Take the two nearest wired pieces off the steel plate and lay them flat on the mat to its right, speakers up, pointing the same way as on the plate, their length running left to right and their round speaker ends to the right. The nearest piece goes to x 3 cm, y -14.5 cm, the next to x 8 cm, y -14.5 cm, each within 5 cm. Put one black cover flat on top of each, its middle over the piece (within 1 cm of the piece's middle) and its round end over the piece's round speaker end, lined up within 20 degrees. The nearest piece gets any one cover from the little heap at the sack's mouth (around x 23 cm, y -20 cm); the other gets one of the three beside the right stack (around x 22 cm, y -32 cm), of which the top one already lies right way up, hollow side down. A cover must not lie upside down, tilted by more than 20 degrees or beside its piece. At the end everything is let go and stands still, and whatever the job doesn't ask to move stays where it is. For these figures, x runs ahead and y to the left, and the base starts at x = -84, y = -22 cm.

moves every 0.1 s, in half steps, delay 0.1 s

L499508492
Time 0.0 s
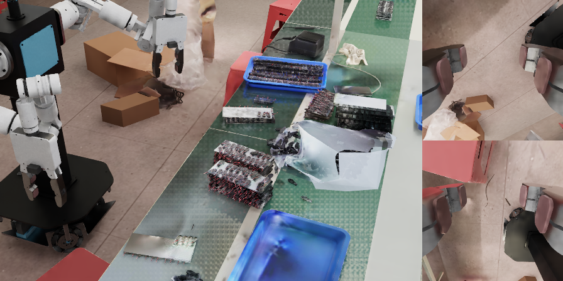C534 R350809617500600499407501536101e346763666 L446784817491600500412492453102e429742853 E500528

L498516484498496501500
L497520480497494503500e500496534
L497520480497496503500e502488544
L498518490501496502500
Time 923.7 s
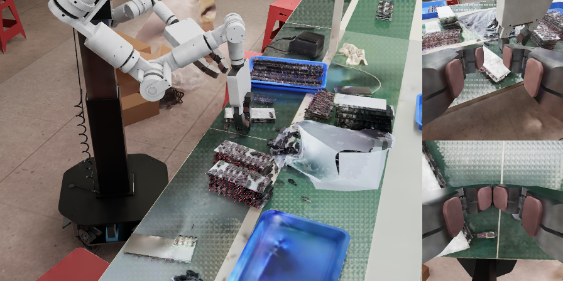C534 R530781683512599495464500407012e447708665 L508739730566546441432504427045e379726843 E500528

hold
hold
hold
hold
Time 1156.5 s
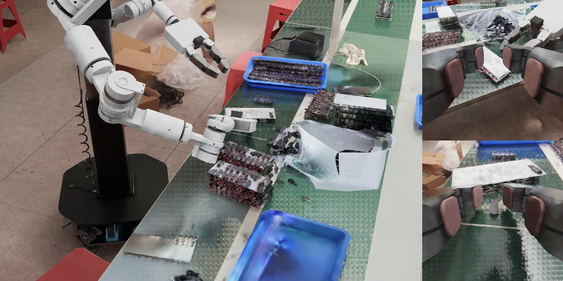C534 R529775692525550583595502470043e425698591 L508739730566546441432504427045e379726843 E500528

hold
hold
hold
hold
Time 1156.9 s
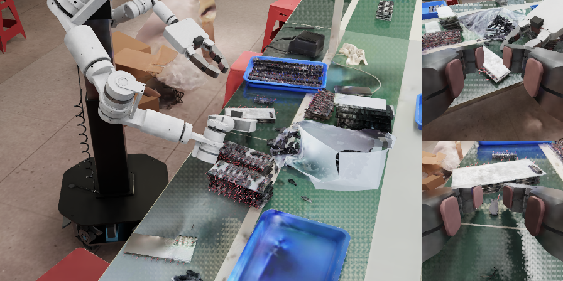C534 R529775692525550583595502470043e425698591 L508739730566546441432504427046e379726843 E500528

hold
hold
hold
hold
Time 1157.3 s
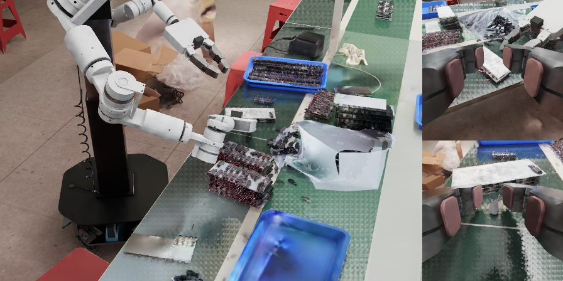C534 R529775692525550583595502470043e425698591 L508739730566546441432504427046e379726843 E500528

hold
hold
hold
hold
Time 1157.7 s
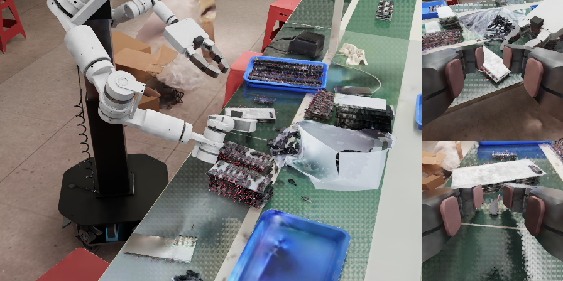C534 R529775692525550583595502470043e425698591 L508739730566546441432504427046e379726843 E500528

hold
hold
hold
hold
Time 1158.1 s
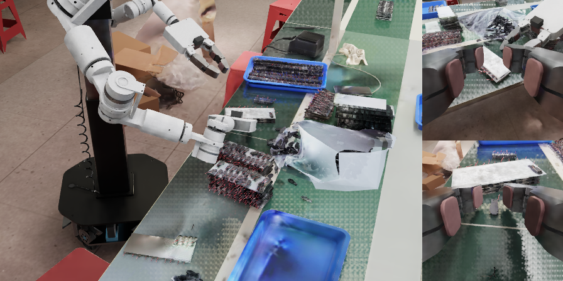C534 R529775692525550583595502470043e425698591 L508739730566546441432504427045e379726843 E500528

hold
hold
hold
hold
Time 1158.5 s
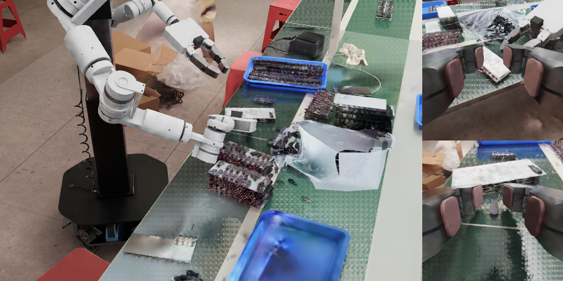C534 R529775692525550583595502470043e425698591 L508739730566546441432504427047e379726843 E500528

hold
hold
hold
hold
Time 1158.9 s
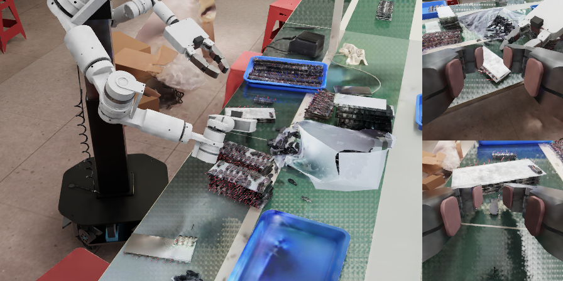C534 R529775692525550583595502470043e425698591 L508739730566546441432504427047e379726843 E500528

hold
hold
hold
hold
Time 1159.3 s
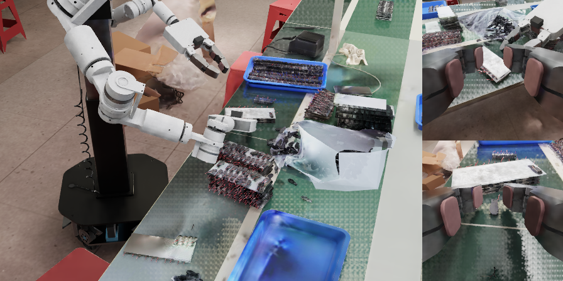C534 R529775692525550583595502470043e425698591 L508739730566546441432504427047e379726843 E500528

hold
hold
hold
hold
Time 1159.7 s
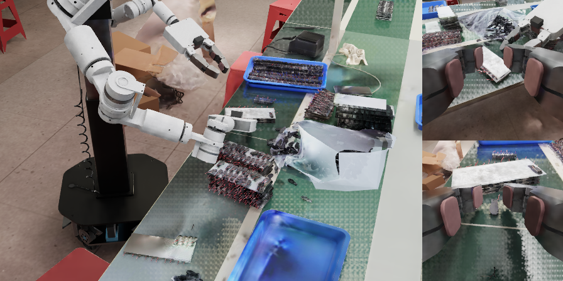C534 R529775692525550583595502470043e425698591 L508739730566546441432504427048e379726843 E500528

hold
hold
hold
hold
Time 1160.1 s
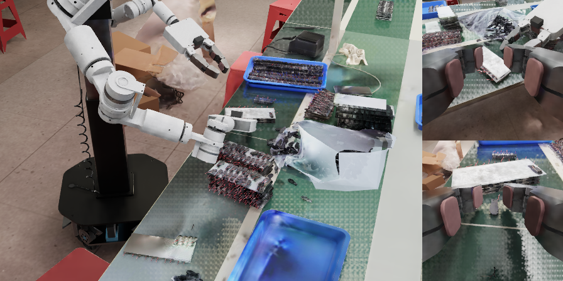C534 R529775692525550583595502470043e425698591 L508739730566546441432504427048e379726843 E500528

hold
hold
hold
hold
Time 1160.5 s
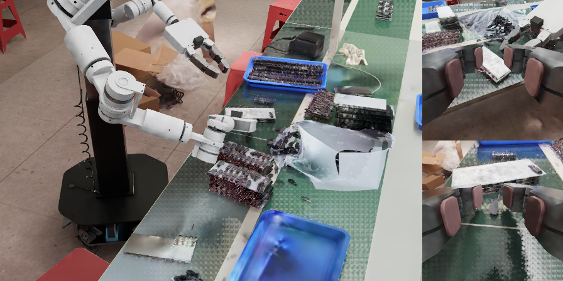C534 R529775692525550583595502470043e425698591 L508739730566546441432504427048e379726843 E500528

hold
hold
hold
hold
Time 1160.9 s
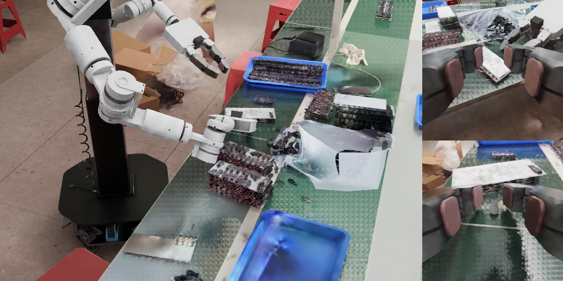C534 R529775692525550583595502470043e425698591 L508739730566546441432504427047e379726843 E500528

hold
hold
hold
hold
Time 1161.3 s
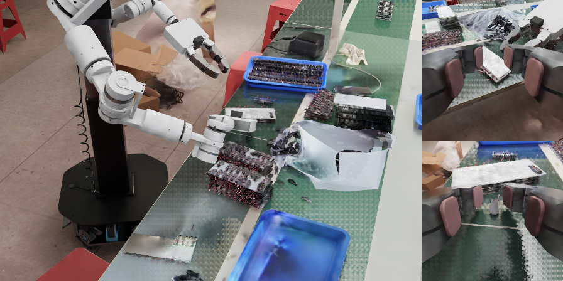C534 R529775692525550583595502470043e425698591 L508739730566546441432504427047e379726843 E500528

hold
hold
hold
hold
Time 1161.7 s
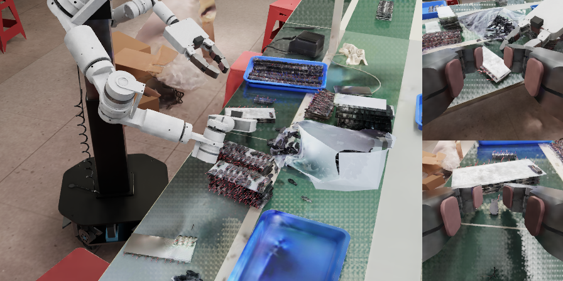C534 R529775692525550583595502470043e425698591 L508739730566546441432504427047e379726843 E500528

hold
hold
hold
hold
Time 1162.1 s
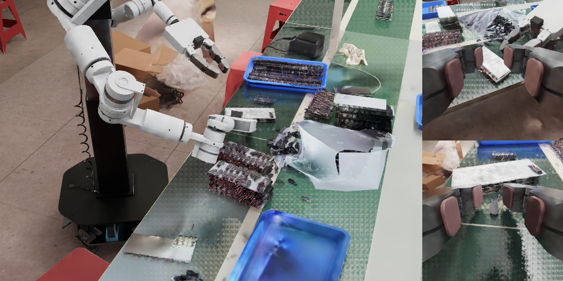C534 R529775692525550583595502470043e425698591 L508739730566546441432504427048e379726843 E500528

hold
hold
hold
hold
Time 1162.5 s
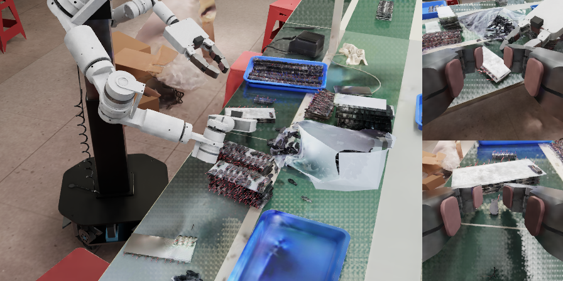C534 R529775692525550583595502470043e425698591 L508739730566546441432504427046e379726843 E500528

hold
hold
hold
hold
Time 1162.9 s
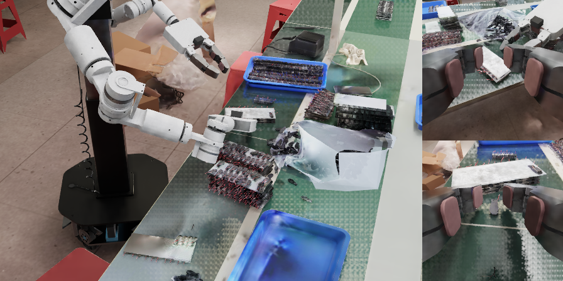C534 R529775692525550583595502470043e425698591 L508739730566546441432504427046e379726843 E500528

hold
hold
hold
hold
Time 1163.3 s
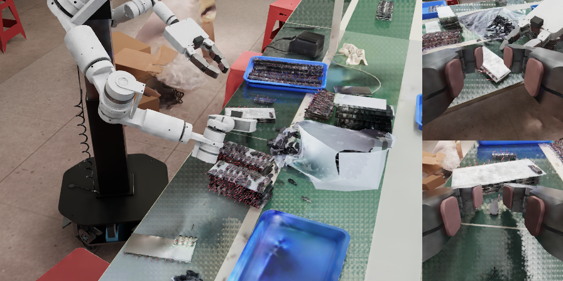C534 R529775692525550583595502470043e425698591 L508739730566546441432504427046e379726843 E500528

hold
hold
hold
hold
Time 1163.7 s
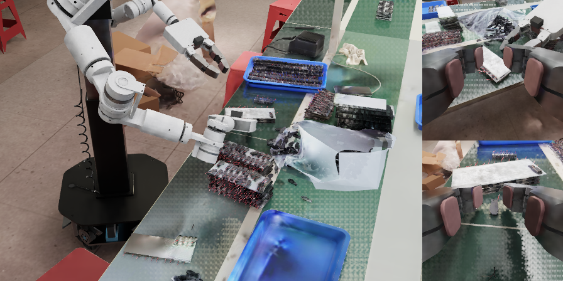C534 R529775692525550583595502470043e425698591 L508739730566546441432504427045e379726843 E500528

hold
hold
hold
hold
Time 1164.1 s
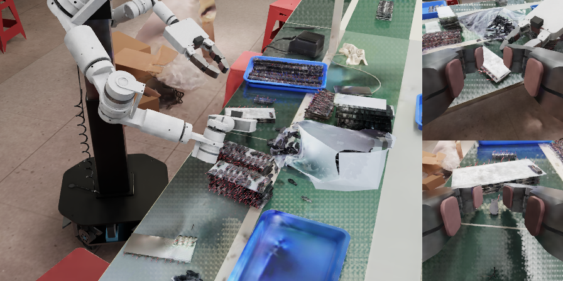C534 R529775692525550583595502470043e425698591 L508739730566546441432504427045e379726843 E500528

hold
hold
hold
hold
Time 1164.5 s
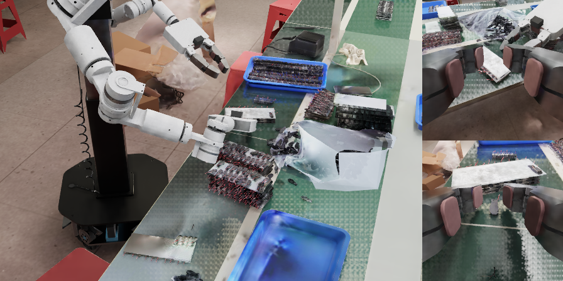C534 R529775692525550583595502470043e425698591 L508739730566546441432504427045e379726843 E500528

hold
hold
hold
hold
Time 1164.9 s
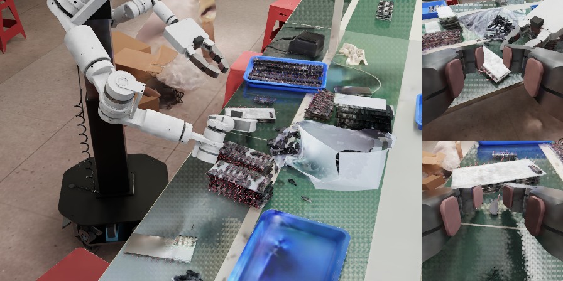C534 R529775692525550583595502470043e425698591 L508739730566546441432504427045e379726843 E500528

hold
hold
hold
hold
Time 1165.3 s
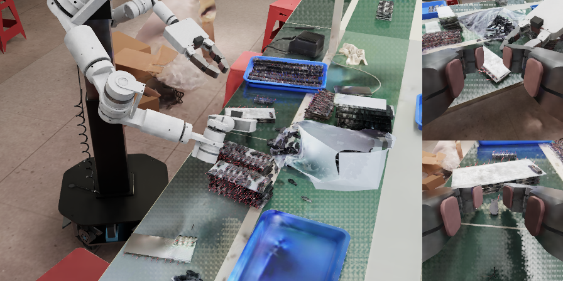C534 R529775692525550583595502470043e425698591 L508739730566546441432504427045e379726843 E500528

hold
hold
hold
hold
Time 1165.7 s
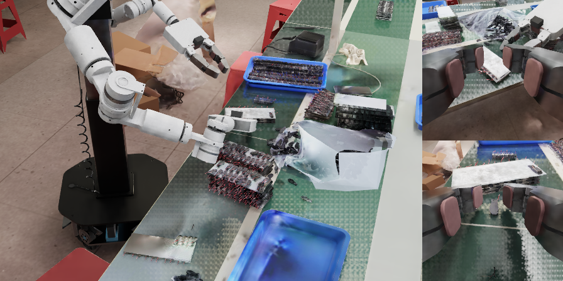C534 R529775692525550583595502470043e425698591 L508739730566546441432504427045e379726843 E500528

hold
hold
hold
hold
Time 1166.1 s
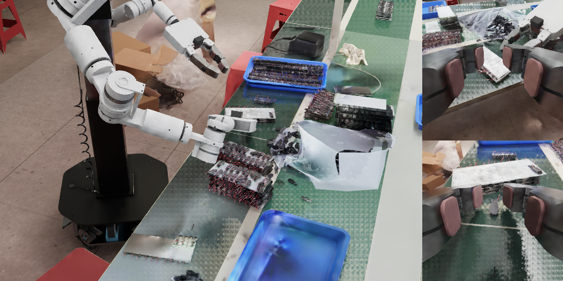C534 R529775692525550583595502470043e425698591 L508739730566546441432504427046e379726843 E500528

hold
hold
hold
hold
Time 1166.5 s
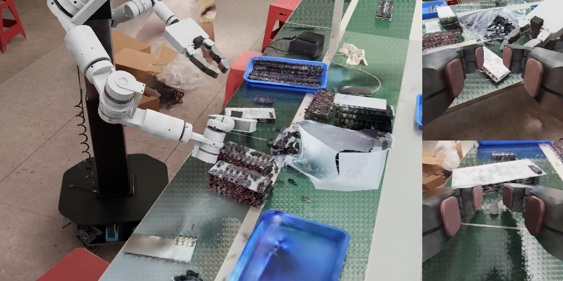C534 R529775692525550583595502470043e425698591 L508739730566546441432504427046e379726843 E500528

hold
hold
hold
hold
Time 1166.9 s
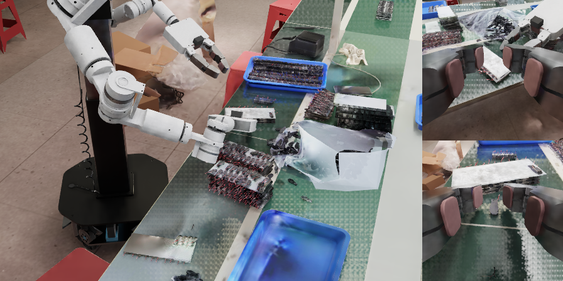C534 R529775692525550583595502470043e425698591 L508739730566546441432504427046e379726843 E500528

hold
hold
hold
hold
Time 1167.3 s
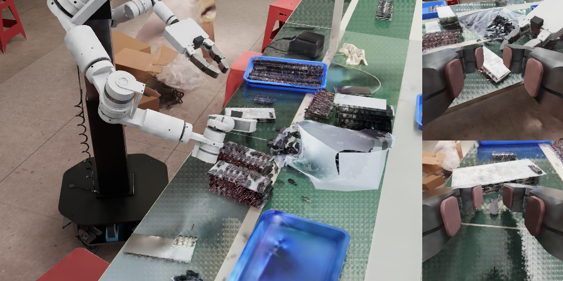C534 R529775692525550583595502470043e425698591 L508739730566546441432504427045e379726843 E500528

hold
hold
hold
hold
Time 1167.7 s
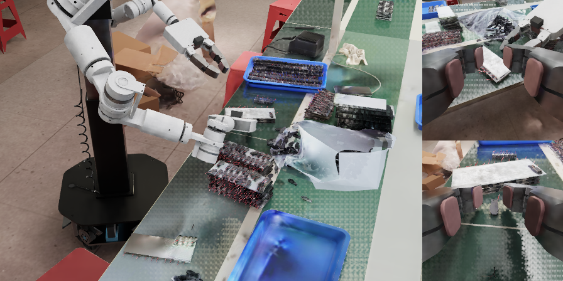C534 R529775692525550583595502470043e425698591 L508739730566546441432504427047e379726843 E500528

hold
hold
hold
hold
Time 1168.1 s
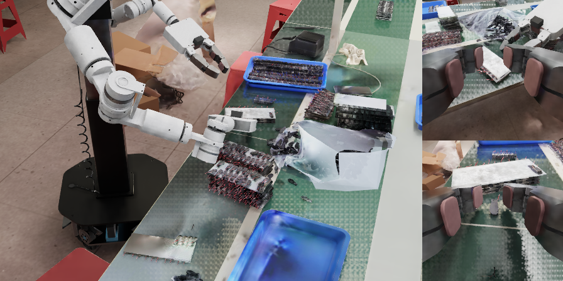C534 R529775692525550583595502470043e425698591 L508739730566546441432504427047e379726843 E500528

hold
hold
hold
hold
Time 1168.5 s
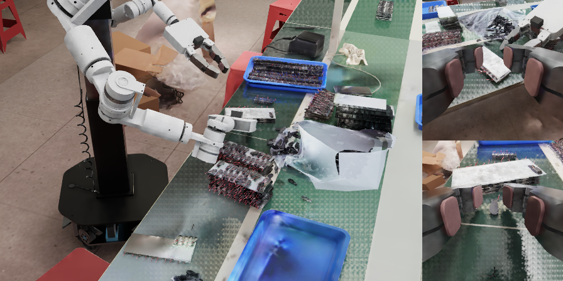C534 R529775692525550583595502470043e425698591 L508739730566546441432504427047e379726843 E500528

hold
hold
hold
hold
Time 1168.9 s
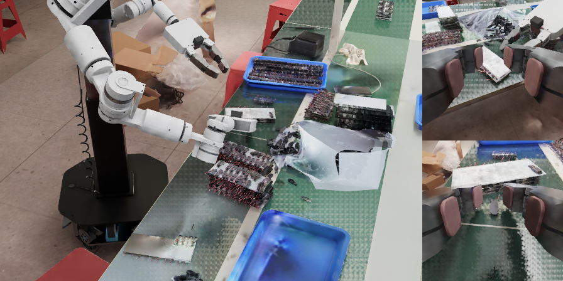C534 R529775692525550583595502470043e425698591 L508739730566546441432504427048e379726843 E500528

hold
hold
hold
hold
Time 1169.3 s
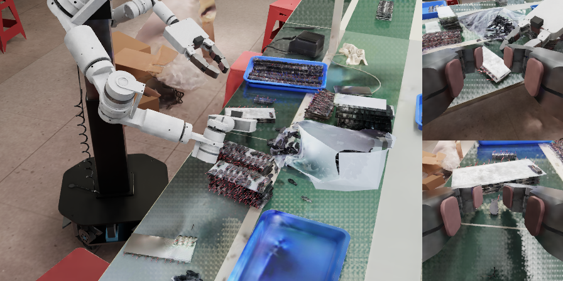C534 R529775692525550583595502470043e425698591 L508739730566546441432504427048e379726843 E500528

hold
hold
hold
hold
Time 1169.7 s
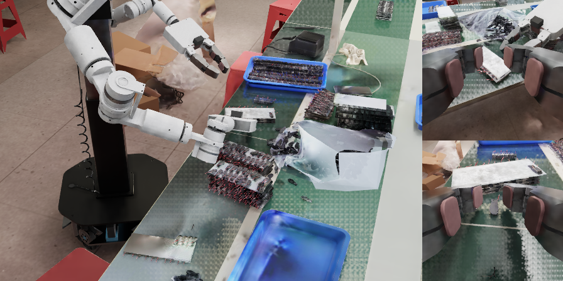C534 R529775692525550583595502470043e425698591 L508739730566546441432504427048e379726843 E500528

hold
hold
hold
hold
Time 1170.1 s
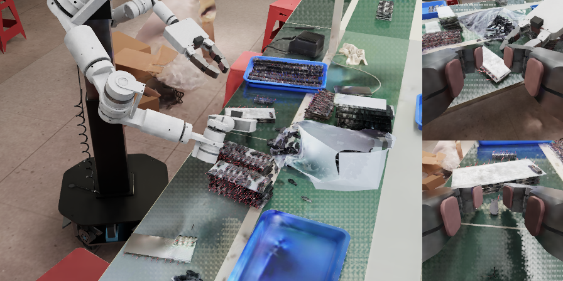C534 R529775692525550583595502470043e425698591 L508739730566546441432504427047e379726843 E500528

hold
hold
hold
hold
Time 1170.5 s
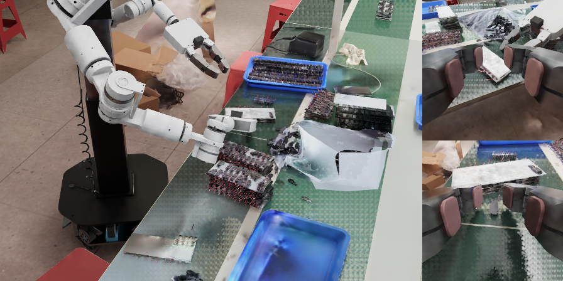C534 R529775692525550583595502470043e425698591 L508739730566546441432504427047e379726843 E500528

hold
hold
hold
hold
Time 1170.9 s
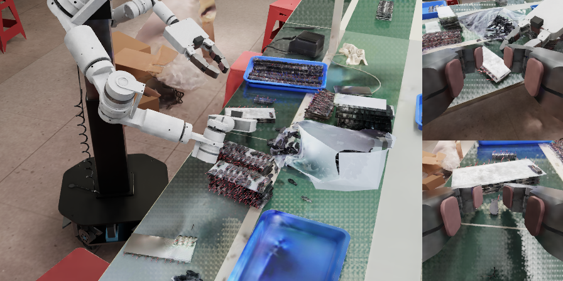C534 R529775692525550583595502470043e425698591 L508739730566546441432504427047e379726843 E500528

hold
hold
hold
hold
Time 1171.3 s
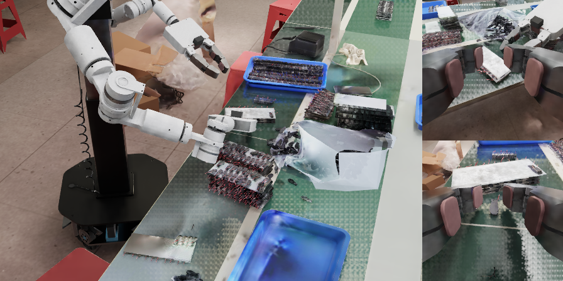C534 R529775692525550583595502470043e425698591 L508739730566546441432504427046e379726843 E500528

hold
hold
hold
hold
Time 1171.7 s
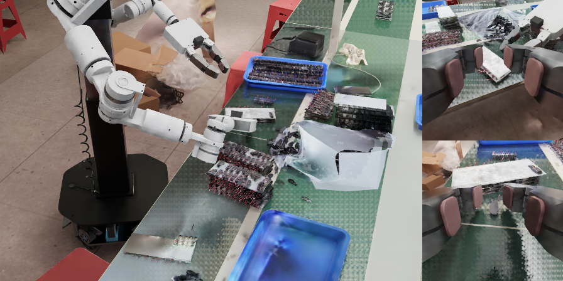C534 R529775692525550583595502470043e425698591 L508739730566546441432504427047e379726843 E500528

hold
hold
hold
hold
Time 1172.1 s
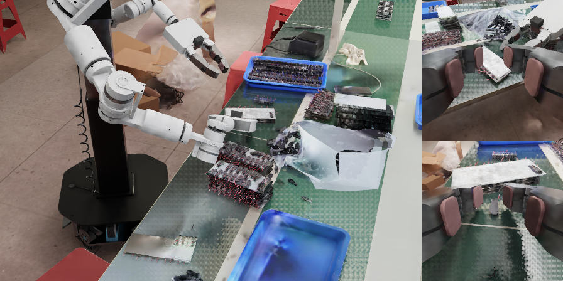C534 R529775692525550583595502470043e425698591 L508739730566546441432504427046e379726843 E500528

hold
hold
hold
hold
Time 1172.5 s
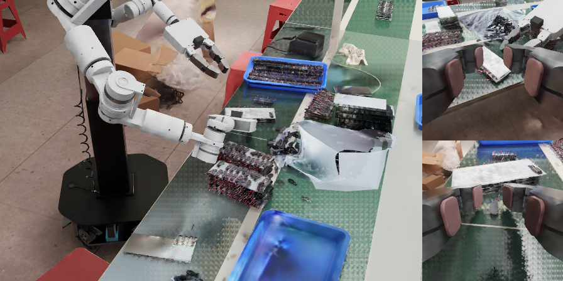C534 R529775692525550583595502470043e425698591 L508739730566546441432504427045e379726843 E500528

hold
hold
hold
hold
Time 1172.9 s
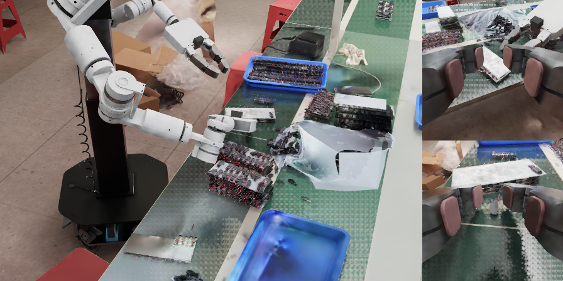C534 R529775692525550583595502470043e425698591 L508739730566546441432504427046e379726843 E500528

hold
hold
hold
hold
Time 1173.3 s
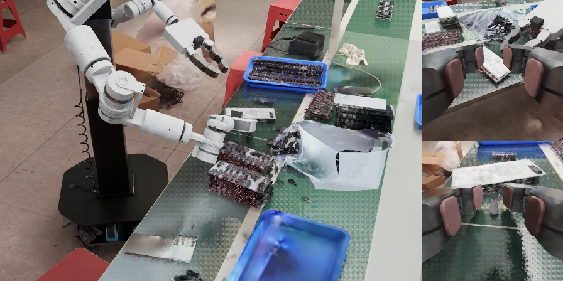C534 R529775692525550583595502470043e425698591 L508739730566546441432504427045e379726843 E500528

hold
hold
hold
hold
